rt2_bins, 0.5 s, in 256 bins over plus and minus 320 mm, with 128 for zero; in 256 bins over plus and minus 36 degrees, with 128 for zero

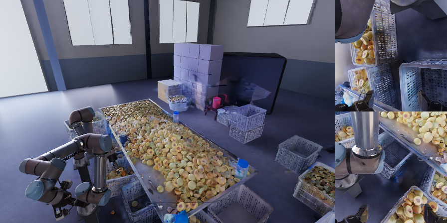R -8 -600 786, 45 19 -87, 65 -74 17, 87. L 286 -245 578, 10 -65 -75, 8 76 -65, 74. Camera 106 -1429 1685, 45 79 -41, 87 -50 0

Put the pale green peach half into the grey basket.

0 128 128 128 128 128 128 0 157 98 121 154 104 121 42
